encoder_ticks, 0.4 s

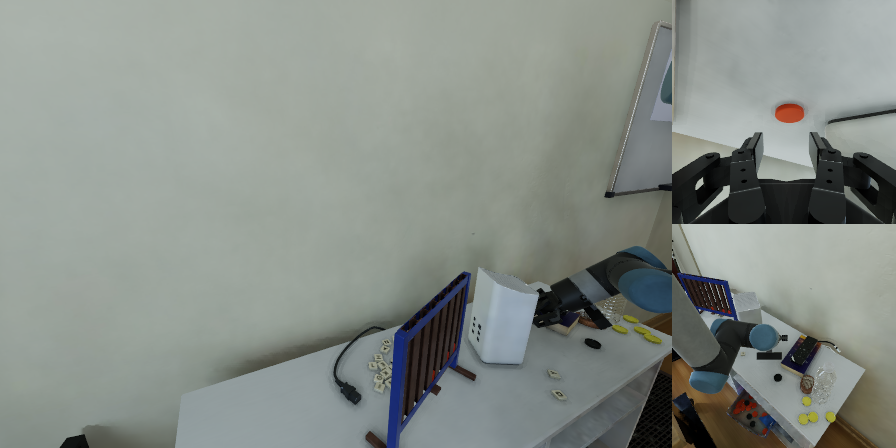R joints -232 -44 124 -163 -45 -279, 522 -168 51, 50 50 -71, -71 71 0, 41. Camera 111 525 503, 90 -34 -28, -36 -93 0
-590,1544,3458,190,1532,-1131,41

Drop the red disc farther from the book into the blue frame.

-587,1553,3458,180,1534,-1126,41
